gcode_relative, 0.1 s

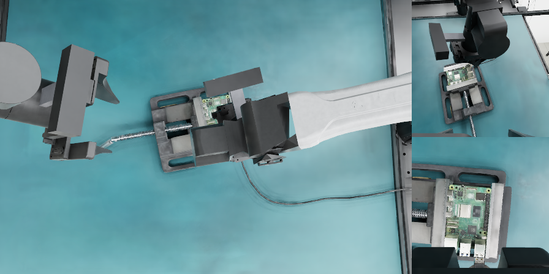R -47 -87 69, 31 9 -95, 28 -96 0, 11. L -38 129 232, -8 -75 -65, -99 10 0, 74. Camera -152 0 766, 18 -3 -98, 0 -100 3

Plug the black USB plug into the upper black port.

T1 G91 G1 X5.9 Y4.7 Z1.9 A0.8 B0.6 C-1.7 S0.0
